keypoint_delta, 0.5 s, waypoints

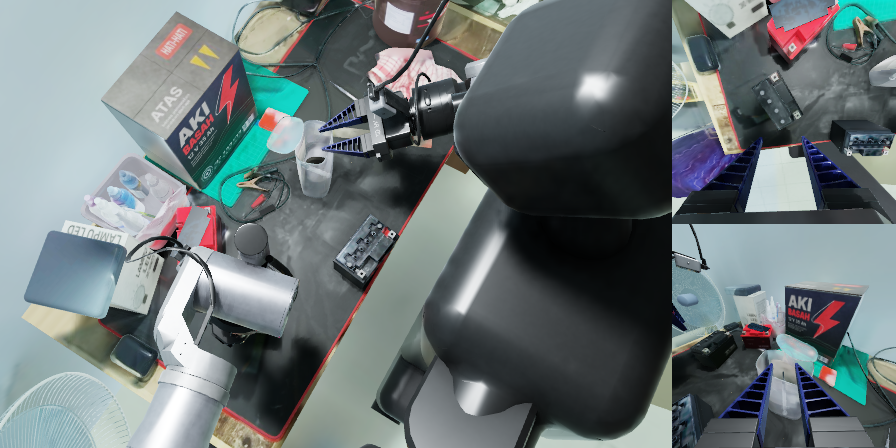R -13 833 401, -96 24 -14, -15 0 99, 34. L -124 840 108, -11 99 9, 61 0 80, 59. Camera 1010, 1 96 28, 100 -1 0

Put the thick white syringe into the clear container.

R533451504501500496499500505 L500500500502500503497500496
